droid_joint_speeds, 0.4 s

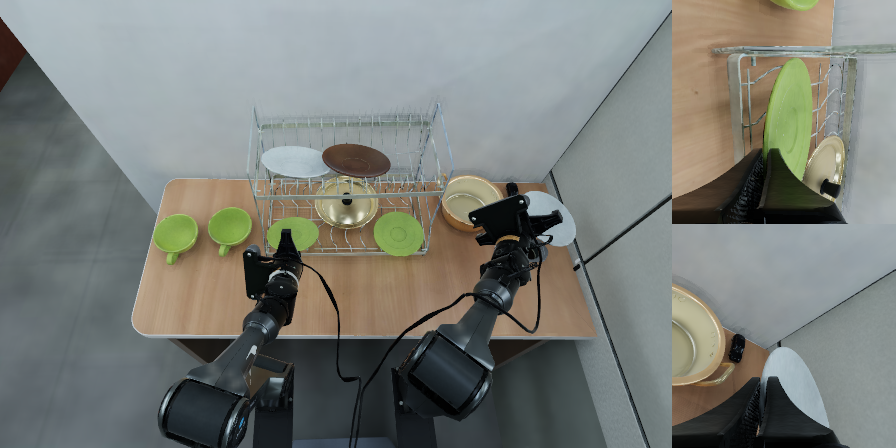R joints -42 71 -39 -61 -10 6, 316 -367 225, 81 -45 -37, -6 -69 72, 6. L joints -18 62 -16 -90 -13 -12, 272 129 102, 78 1 -63, 63 3 78, 5. Camera -141 29 936, 51 -1 -86, 1 -100 1

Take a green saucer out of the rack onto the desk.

[-0.85, 0.46, 0.31, 0.02, -0.74, 0.00, 1.00, -0.01, 0.00, 0.00, 0.00, 0.00, 0.00, 1.00]
